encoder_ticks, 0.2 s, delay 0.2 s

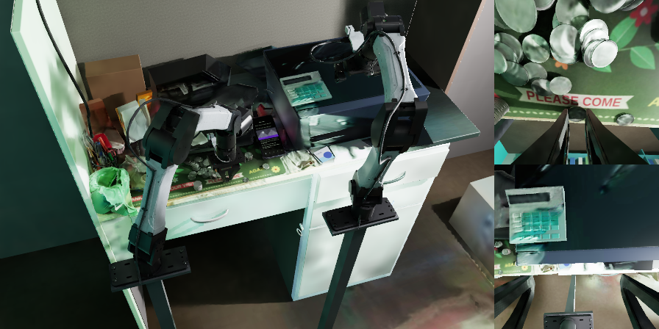R joints -13 77 98 -84 -5 -10, 273 -359 302, 45 -1 -89, -3 -100 0, 98. L joints -49 118 83 -59 0 -53, 240 35 22, -4 4 -100, 7 -100 -4, 20. Camera -668 230 1102, 64 -19 -74, -28 -96 0
1901,2928,3160,1090,1990,1932,98,1492,3389,2994,1382,2050,1443,20

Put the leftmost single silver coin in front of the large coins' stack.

1901,2928,3160,1090,1990,1932,98,1485,3470,3262,1229,2050,1435,16
